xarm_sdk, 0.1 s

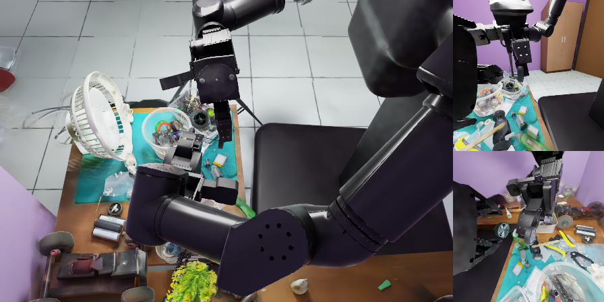R 289 -9 188, -12 70 -70, -1 -71 -71, 55. L 358 -13 178, -27 -90 -34, 13 31 -94, 1. Camera 318 470 889, -3 -53 -85, -100 6 0
right.set_servo_cartesian([288.9, -8.6, 187.7, -134.7, 5.2, 4.5])
right.set_gripper_position(450)
left.set_servo_cartesian([357.7, -12.9, 177.5, -109.6, 1.6, 162.6])
left.set_gripper_position(5)

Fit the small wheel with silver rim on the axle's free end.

right.set_servo_cartesian([274.4, -28.3, 188.3, -134.1, -3.0, 8.8])
right.set_gripper_position(457)
left.set_servo_cartesian([351.5, -13.6, 172.3, -112.2, 1.6, 169.1])
left.set_gripper_position(0)
